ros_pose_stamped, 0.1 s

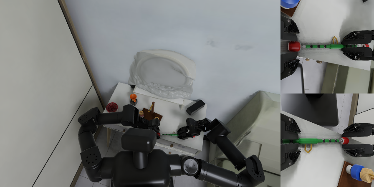R 263 -287 14, 1 63 -78, 100 -8 -4, 9. L 275 -132 15, -5 -61 -79, -100 8 0, 22. Camera -157 -5 1175, 57 0 -82, -3 -100 -2
right_pose: {position: {x: 0.2630, y: -0.2872, z: 0.0142}, orientation: {x: -0.696, y: -0.635, z: -0.231, w: 0.242}}
right_gripper: {position: 0.0088}
left_pose: {position: {x: 0.2749, y: -0.1322, z: 0.0146}, orientation: {x: 0.641, y: -0.695, z: 0.220, w: 0.239}}
left_gripper: {position: 0.0216}

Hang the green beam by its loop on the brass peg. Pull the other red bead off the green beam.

right_gripper: {position: 0.0000}
left_pose: {position: {x: 0.2766, y: -0.1234, z: 0.0158}, orientation: {x: 0.641, y: -0.696, z: 0.221, w: 0.238}}
left_gripper: {position: 0.0000}
